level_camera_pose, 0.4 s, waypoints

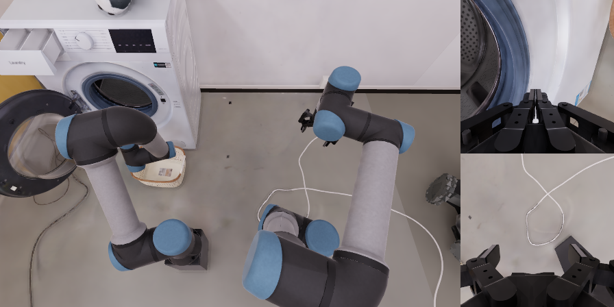R 295 754 483, 1 100 2, 74 0 -67, 85. L -557 1020 734, -41 60 69, -8 73 -68, 1. Camera 1373, -1 87 48, 100 1 0
R574688371501600502574500433085 L361755433459560569492573432001

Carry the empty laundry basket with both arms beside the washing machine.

L366762422462570560492563422000
